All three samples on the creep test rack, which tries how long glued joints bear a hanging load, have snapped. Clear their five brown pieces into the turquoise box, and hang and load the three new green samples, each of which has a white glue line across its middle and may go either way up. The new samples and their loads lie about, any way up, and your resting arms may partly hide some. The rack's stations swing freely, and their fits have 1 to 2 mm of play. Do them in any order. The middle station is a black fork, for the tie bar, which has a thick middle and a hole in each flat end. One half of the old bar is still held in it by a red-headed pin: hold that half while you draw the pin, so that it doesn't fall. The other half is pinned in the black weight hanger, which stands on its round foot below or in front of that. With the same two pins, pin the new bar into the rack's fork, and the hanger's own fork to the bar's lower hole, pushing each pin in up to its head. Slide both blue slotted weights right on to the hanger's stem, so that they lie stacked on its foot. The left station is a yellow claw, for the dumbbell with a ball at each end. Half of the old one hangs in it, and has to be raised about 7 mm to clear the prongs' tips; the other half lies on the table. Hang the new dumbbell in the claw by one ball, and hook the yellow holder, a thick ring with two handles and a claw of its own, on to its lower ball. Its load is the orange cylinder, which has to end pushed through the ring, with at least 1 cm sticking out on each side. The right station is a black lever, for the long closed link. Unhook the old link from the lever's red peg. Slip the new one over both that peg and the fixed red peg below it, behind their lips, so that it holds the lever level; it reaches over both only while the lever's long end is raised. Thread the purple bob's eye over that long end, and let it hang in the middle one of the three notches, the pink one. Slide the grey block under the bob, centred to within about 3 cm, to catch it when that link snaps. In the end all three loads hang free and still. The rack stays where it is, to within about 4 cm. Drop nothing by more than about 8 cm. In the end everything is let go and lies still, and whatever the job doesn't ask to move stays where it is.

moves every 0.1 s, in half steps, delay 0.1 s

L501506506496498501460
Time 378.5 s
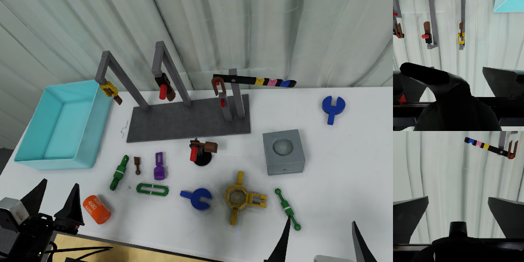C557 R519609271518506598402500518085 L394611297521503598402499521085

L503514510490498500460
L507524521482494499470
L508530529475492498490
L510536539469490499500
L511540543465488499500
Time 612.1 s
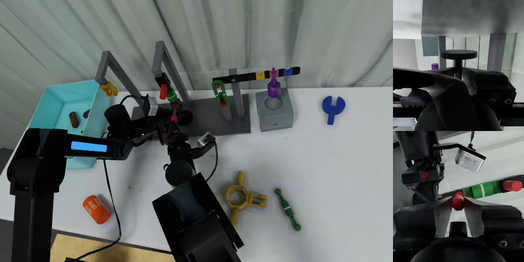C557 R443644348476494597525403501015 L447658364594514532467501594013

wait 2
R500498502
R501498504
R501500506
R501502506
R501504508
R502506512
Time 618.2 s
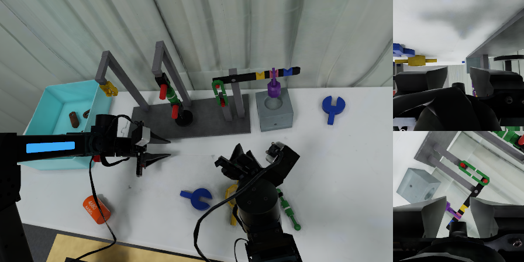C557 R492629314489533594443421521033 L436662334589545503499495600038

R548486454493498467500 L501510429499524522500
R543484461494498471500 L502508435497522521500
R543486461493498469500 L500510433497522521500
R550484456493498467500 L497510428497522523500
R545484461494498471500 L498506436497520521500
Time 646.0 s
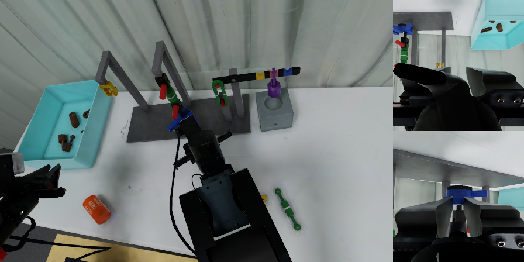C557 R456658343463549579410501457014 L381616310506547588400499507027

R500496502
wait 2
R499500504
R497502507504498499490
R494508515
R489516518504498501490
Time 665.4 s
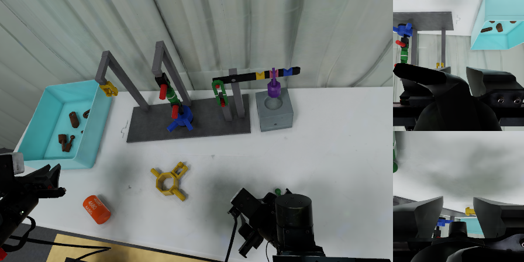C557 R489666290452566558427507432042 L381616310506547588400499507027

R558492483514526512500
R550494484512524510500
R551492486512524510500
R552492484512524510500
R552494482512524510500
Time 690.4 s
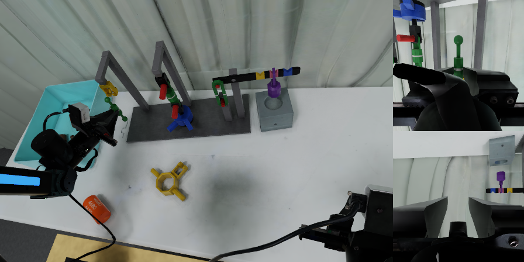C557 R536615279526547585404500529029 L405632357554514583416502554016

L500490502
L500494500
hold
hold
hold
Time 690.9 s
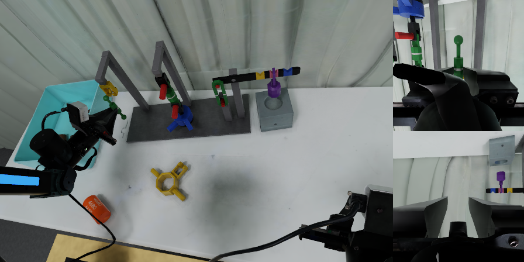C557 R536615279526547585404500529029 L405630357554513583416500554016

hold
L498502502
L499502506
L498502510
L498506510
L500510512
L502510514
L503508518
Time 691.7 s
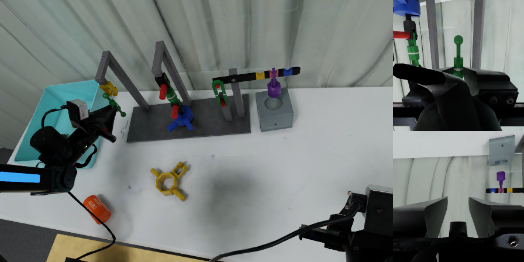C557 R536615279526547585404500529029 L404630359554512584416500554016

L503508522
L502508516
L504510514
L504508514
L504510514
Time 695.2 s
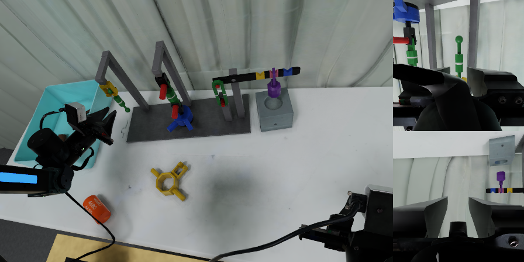C557 R536615279526547585404500529029 L401632357553516583416500554034

L511496426473504520515
L517504423465504525500
L524512430462504528500
L527522435460504528500
L530532447460502528500
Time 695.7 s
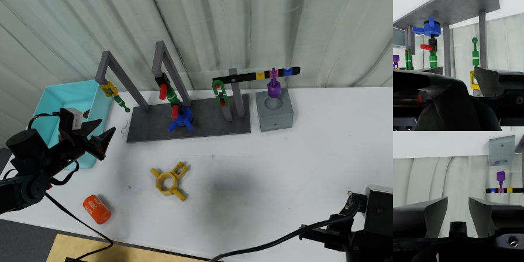C557 R536615279526547585404500529029 L404628341551542575418497557054

L532534457460502528500
L533536463462502528500
L531534465462502528500
L531532465464502528500
L531534465462502530500
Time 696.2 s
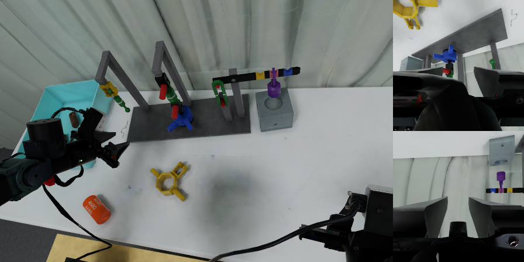C557 R536615279526547585404500529029 L413634332540571558421496561054

L531534463462502528500
L531532463462500528500
L531532463462500528500
L531532463462500528500
L531532463462500528500
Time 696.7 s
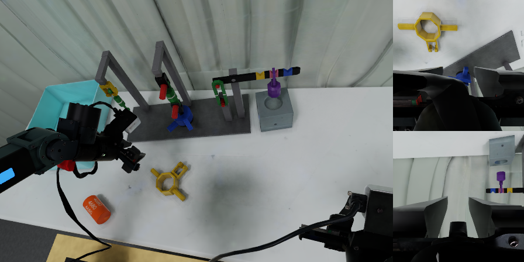C557 R536615279526547585404500529029 L423641325521593531425495566054

L530530461462498528500
L531534467464498528500
L532540473462500528500
L536548486464500528500
L533548493467500525500
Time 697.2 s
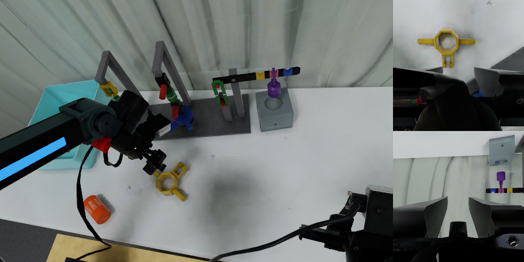C557 R536615279526547585404500529029 L432648321503600507427497568054

L523538494475498520500
L515530494478498517500
L512526496482498515500
L511524494484498513500
L507520493486498512500
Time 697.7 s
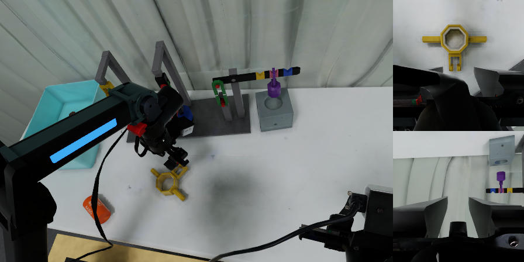C557 R536615279526547585404500529029 L439656322490599491428499569054

L505516493487498510500
L501514492489500508500
L501514492489500508500
L503514493489498508500
L505516493489498508500
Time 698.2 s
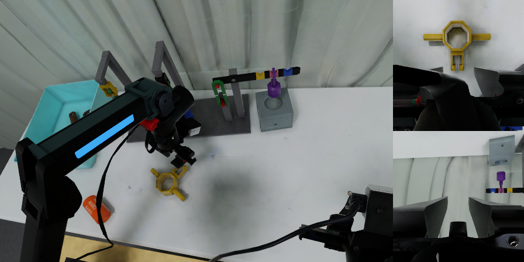C557 R536615279526547585404500529029 L441659323486598485428500569054

L501512492491498507500
L497506490493498505500
L495504491495498505500
L495504491
L495506491
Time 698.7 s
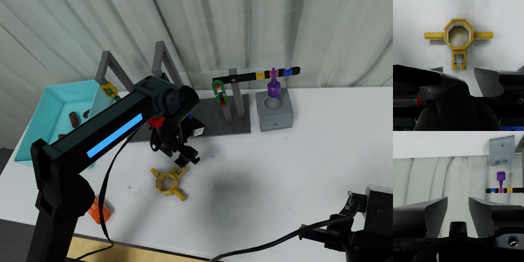C557 R536615279526547585404500529029 L443660323483597483428500569054

L495506491
L495504493
L497502496
L498502498
hold
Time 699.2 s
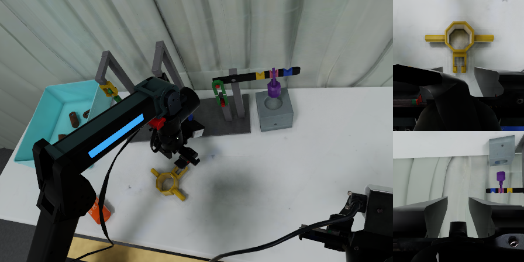C557 R536615279526547585404500529029 L442660322482596481428500569054

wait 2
L498506498
L498512498
L496524499
L494530499
L496520501
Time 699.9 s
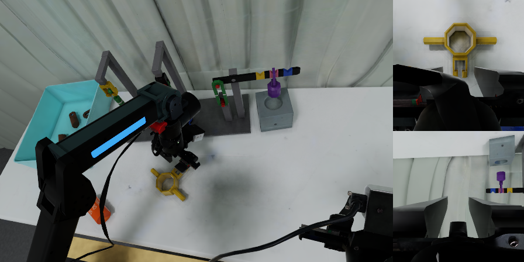C557 R536615279526547585404500529029 L441665320481596479428500569054

L497514505
L497514505
L495516505
L497512505
L499504504
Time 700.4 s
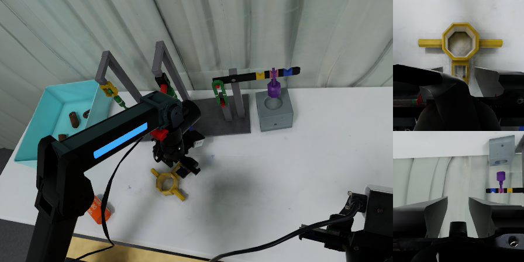C557 R536615279526547585404500529029 L440670319481596480427500569054

L499504504
L497508505
L497508505
L499506504
L499504504
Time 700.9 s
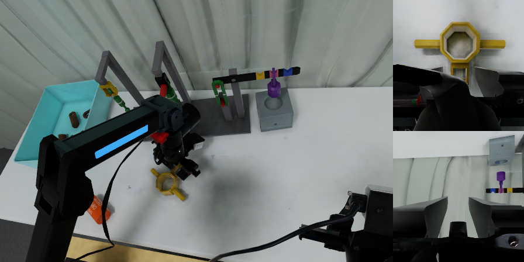C557 R536615279526547585404500529029 L439672319481596480427500568054

L499500504
L501498506
L501496506502498498460
L501496506502498498460
L499496506502498498460
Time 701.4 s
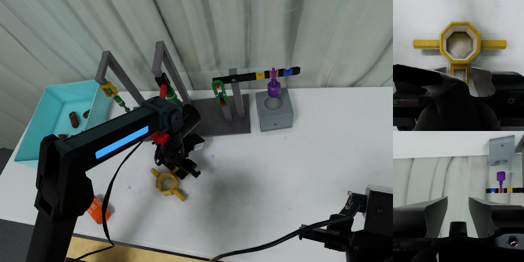C557 R536615279526547585404500529029 L439673319481596480427500568036

L501496504502500500471
L501496504502500500471
L500498500500500500471
L502498500
hold
hold
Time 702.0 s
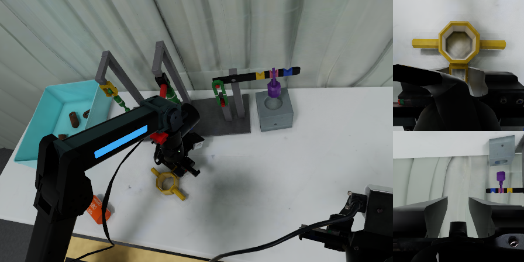C557 R536615279526547585404500529029 L439673320482596481427500568030

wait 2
L500490500
L500482500
L500470502506498497490
L499460504510496497490
L502462510519494491490
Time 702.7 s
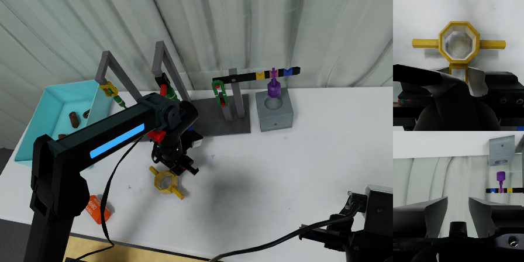C557 R536615279526547585404500529029 L439669320483597482427500568030

L500472514526490488490
L501482520534488485490
L504486528538486484490
L505488532540484484490
L505486532542484482490
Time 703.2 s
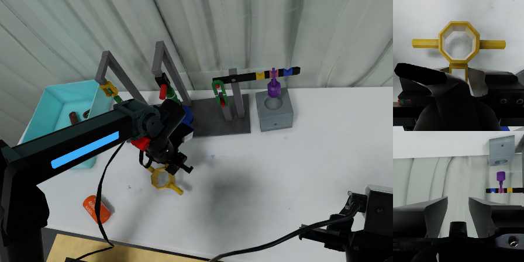C557 R536615279526547585404500529029 L438662322492600502421493561030

L507484531542486482490
L509484533544486481490
L509484533544486481490
L509482533544484481490
L502478538544484481490
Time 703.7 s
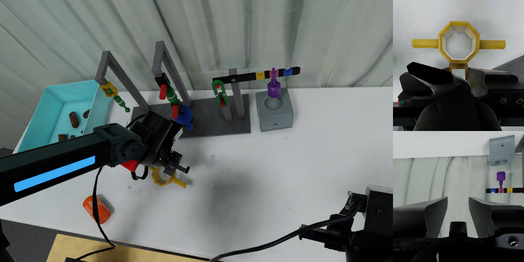C557 R536615279526547585404500529029 L437660325502595530414487549030

L496476539543484479490
L481474545543484479490
L468472553546484481490
L456472557546484481490
L452470558546486481490
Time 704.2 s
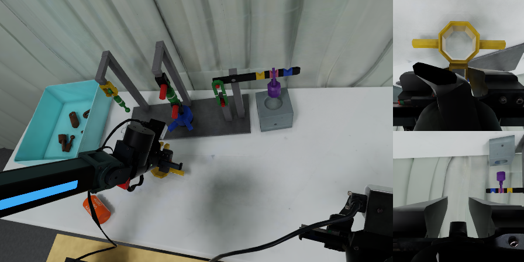C557 R536615279526547585404500529029 L432657332509582557407486534030

L448466558548486481490
L448464558548486481490
L448462558548486481490
L448462556548486483490
L447466553546488483490
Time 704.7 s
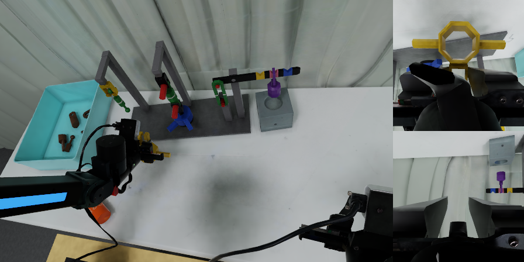C557 R536615279526547585404500529029 L418654342509559580402490518030

L451466548544490483490
L469468535532494487490
L478470532529496490490
L480476531525496490490
L476478530523494492490
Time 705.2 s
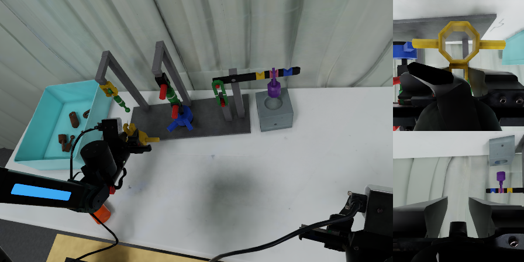C557 R536615279526547585404500529029 L408651351507538592400497509030

L485476522519496493490
L491480520516498496490
L493484521512498496490
L495486521512500496490
L495486519512500496490
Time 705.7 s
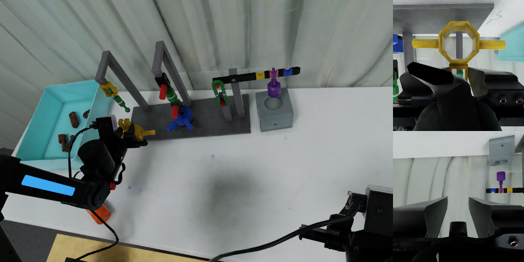C557 R536615279526547585404500529029 L406649355505531595400498506030

L496486515510500497490
L498486516508500497490
L500488516506500497490
L500492510
L501496504
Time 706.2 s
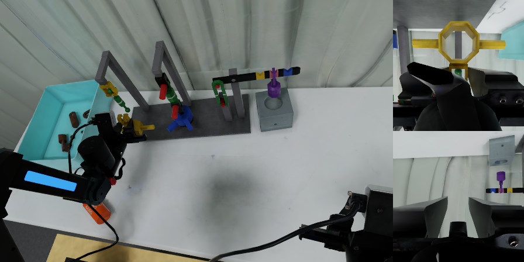C557 R536615279526547585404500529029 L405648358505528596400500505030

L500496502
L500494502
L500492502
L500492502
L500492502
L500494502
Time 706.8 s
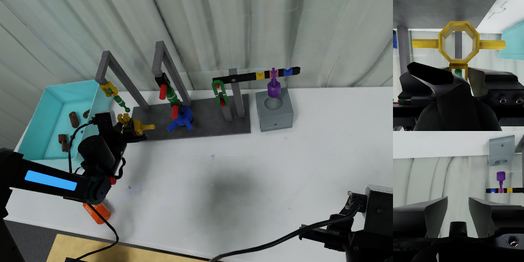C557 R536615279526547585404500529029 L405648359505528596400500505030

hold
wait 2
L498502502
L499502506
L500502514
L503500520
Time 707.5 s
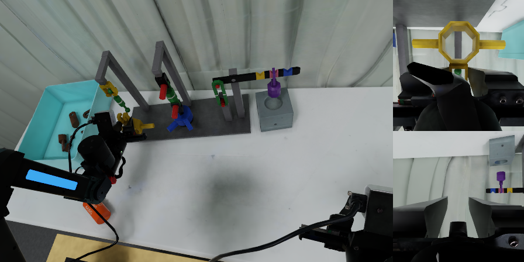C557 R536615279526547585404500529029 L405647360505526596400500505030

L501504522
L502506524
L502506524
L503504520
L502506514
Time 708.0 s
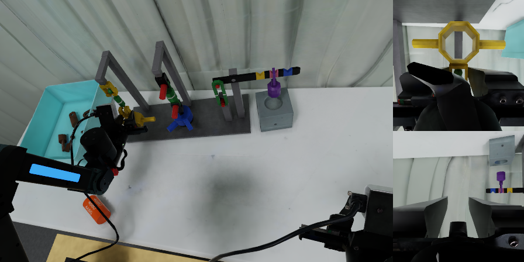C557 R536615279526547585404500529029 L405647366505526596400500505030

L500508512
L500512510
L501514506
L500516502
L500512500
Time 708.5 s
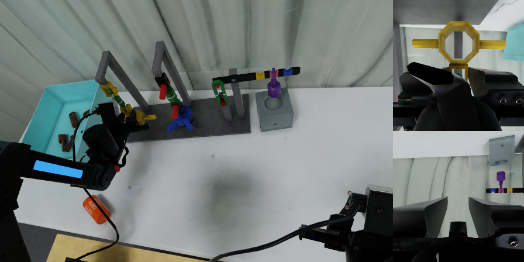C557 R536615279526547585404500529029 L405649368505527596400500505030

L500506500
hold
hold
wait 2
L502502500500500500514
L502502500500500500514
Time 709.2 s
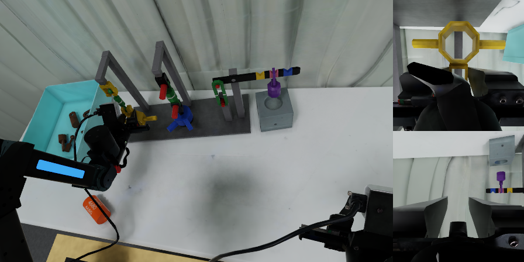C557 R536615279526547585404500529029 L405650368505526596400501505030

L500502500500500500512
hold
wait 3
L501500496
L501498494
L499496482
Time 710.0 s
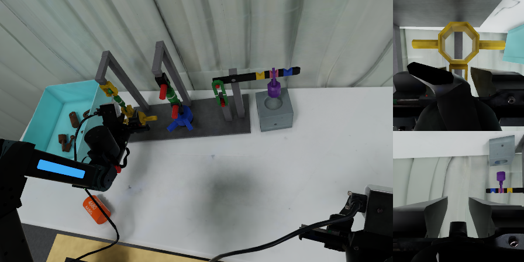C557 R536615279526547585404500529029 L405651367505526596400501505042

L498490472
L498482458500498500500
L498480446502496498500
L492484432500488498529
L487486427497482496529
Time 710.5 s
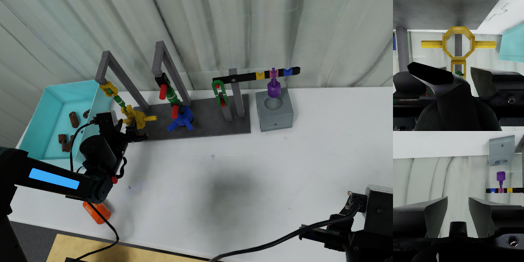C557 R536615279526547585404500529029 L405649358504528596400500505048

L487486441497482496517
L485490442497478496500
L482496432493472497500
L481498428493470497500
L479500426493470497500
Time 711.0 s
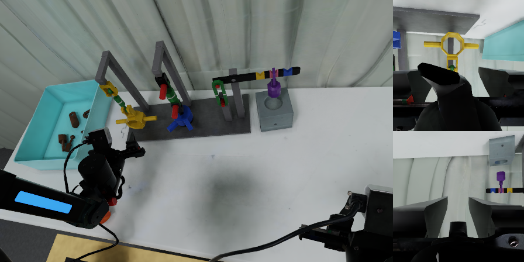C557 R536615279526547585404500529029 L403647342490531595401502489070

L476504423491470497500
L476502425491470495500
L474510425491468495500
L474516423491468497500
L474520423492470499500
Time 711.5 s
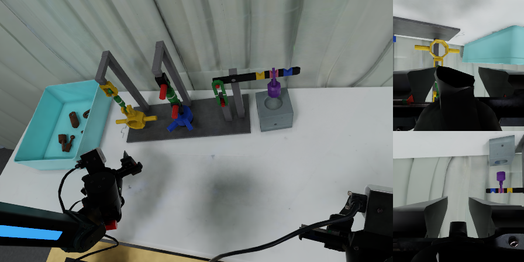C557 R536615279526547585404500529029 L399648324470538587406503466070

L474524423491470497500
L474530423491468497500
L474532421492468499500
L478518447496478501500
L476518447496478501500
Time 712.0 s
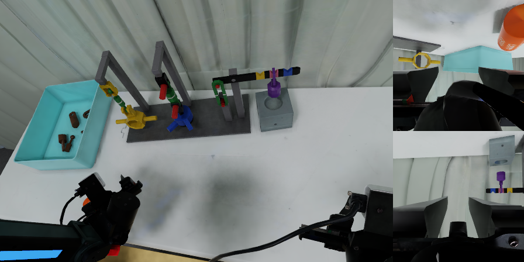C557 R536615279526547585404500529029 L396654309455544578414503449070

L477522439496474499500
L475528427494472501500
L475518445496478503500
L477512455499482504500
L480510459498484502500
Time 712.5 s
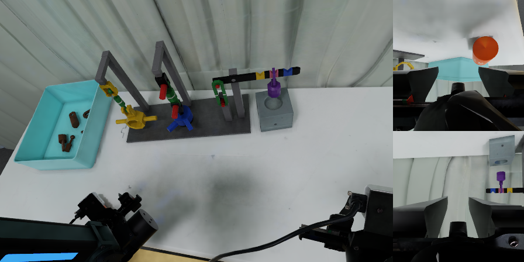C557 R536615279526547585404500529029 L394660297445549568423503436070

L482510458497486505500
L482508464496488503500
L485504470498490502500
L486502476499492504500
L487502480497494505500
